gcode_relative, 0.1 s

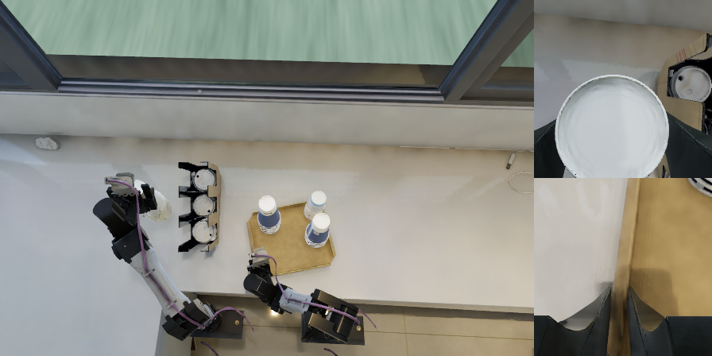R 220 77 26, 81 34 -48, 35 -93 -8, 13. L 372 435 350, 93 11 -36, 12 -99 1, 68. Camera 0 -1 1362, 39 3 -92, 4 -100 -2

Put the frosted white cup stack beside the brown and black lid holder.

T1 G91 G1 X0.0 Y0.0 Z0.0 A0.0 B0.0 C0.0 S0.2
T2 G91 G1 X12.6 Y0.8 Z-18.9 A0.0 B0.0 C-1.7 S27.2
